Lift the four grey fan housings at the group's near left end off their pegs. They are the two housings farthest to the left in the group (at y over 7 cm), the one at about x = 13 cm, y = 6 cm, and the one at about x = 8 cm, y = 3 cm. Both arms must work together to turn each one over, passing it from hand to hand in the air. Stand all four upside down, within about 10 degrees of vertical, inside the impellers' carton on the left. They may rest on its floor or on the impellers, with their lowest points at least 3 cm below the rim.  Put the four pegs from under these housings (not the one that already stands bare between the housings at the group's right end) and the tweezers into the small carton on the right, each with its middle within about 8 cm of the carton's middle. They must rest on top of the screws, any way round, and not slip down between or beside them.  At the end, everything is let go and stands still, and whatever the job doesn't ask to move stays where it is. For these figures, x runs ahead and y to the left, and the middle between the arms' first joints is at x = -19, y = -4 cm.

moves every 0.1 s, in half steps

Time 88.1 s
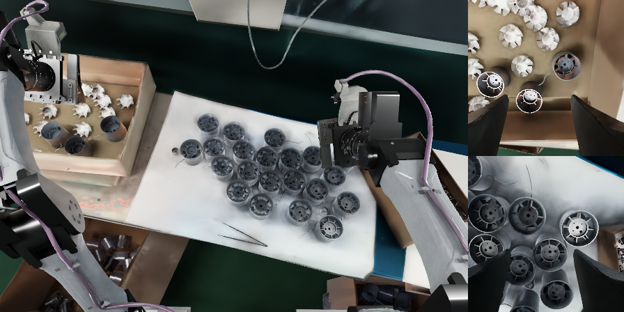C566 R555674326487581557598501520068 L407659352506582557599500489066

R325498519500418500500
R325494521502416500500
R323498517502416500500
R323500517502416502500
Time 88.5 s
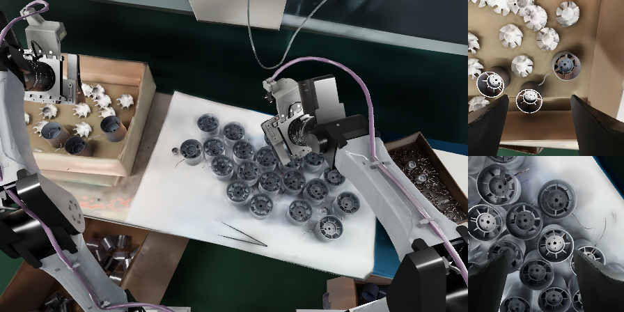C566 R526674331465581546580501560068 L407659352506582557599500489066

R323500515502414502500
R323500515502414502500
R322506511502416502500
R322512507502416504500
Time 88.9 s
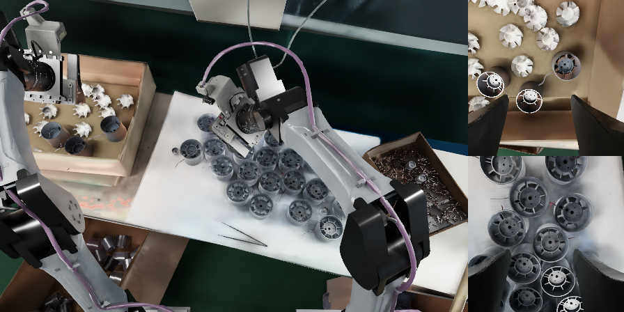C566 R498675335449582527548501588068 L407659352506582557599500489066

R335526500502424504500
R345536499502432504500
R387530491500450502500
R421522489500464502500
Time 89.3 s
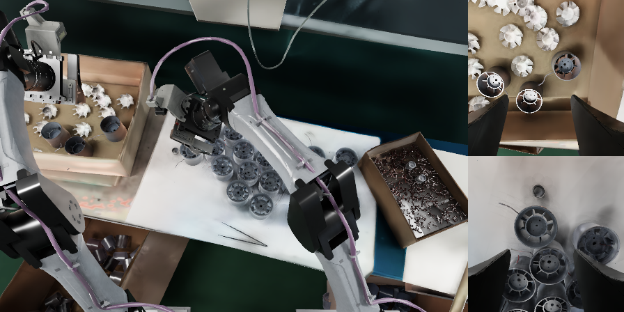C566 R476681336444582509518502598068 L407659352506582557599500489066

R459508489500478504500
R475498492500486504500
R485498489498492502500
R489504487496494500500
